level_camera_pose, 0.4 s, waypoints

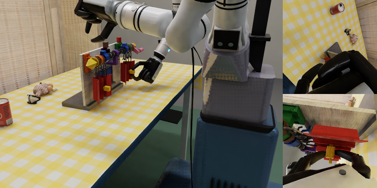R -42 300 1077, -90 -11 -41, -15 99 6, 15, tips -7 81 131, -5 120 138, -14 89 85, -32 88 81, -51 93 79. L -140 90 684, -46 81 37, -49 -58 65, 26, tips 13 71 133, 16 120 140, 20 86 84, 37 87 77, 55 94 72. Camera 391, 0 35 93, 100 0 0
R490575519410489459485599506015t500500500i500500500m500500500r500500500l500500500 L465523421454581537451442565026t500500500i500500500m500500500r500500500l500500500

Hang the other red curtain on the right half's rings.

R490575519410489459485599506000 L465523421454581537451442565031t500501500i500499500
